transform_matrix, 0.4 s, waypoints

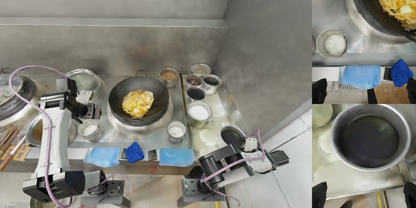R 157 -473 181, 68 -12 -73, -19 -98 -1, 86. L 276 299 366, 46 -2 -89, -3 -100 1, 90. Camera -128 -9 917, 64 -2 -77, -2 -100 1
right matrix: 0.712 -0.186 0.677 0.157 -0.144 -0.982 -0.119 -0.473 0.687 -0.013 -0.727 0.181; gripper: 0.086
left matrix: 0.887 -0.033 0.460 0.276 -0.027 -0.999 -0.021 0.299 0.461 0.006 -0.887 0.366; gripper: 0.090

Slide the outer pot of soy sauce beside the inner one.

right matrix: 0.749 -0.210 0.628 0.142 -0.167 -0.978 -0.128 -0.474 0.641 -0.009 -0.767 0.172
left matrix: 0.887 -0.033 0.461 0.276 -0.026 -0.999 -0.021 0.299 0.461 0.007 -0.887 0.366
